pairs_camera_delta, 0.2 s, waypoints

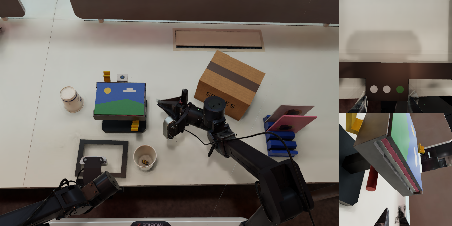R -25 -29 894, -89 -33 32, 3 -73 -68, 10. L -228 227 917, -5 0 100, 100 3 5, 40. Camera 957, 6 -41 -91

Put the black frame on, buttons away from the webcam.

R: position x=+7 y=-2 z=+4 rotation rx=-8.6 ry=-0.1 rz=+0.1 grip=+3 | L: position x=+2 y=-1 z=+0 rotation rx=+0.0 ry=+0.5 rz=-0.1 grip=-40
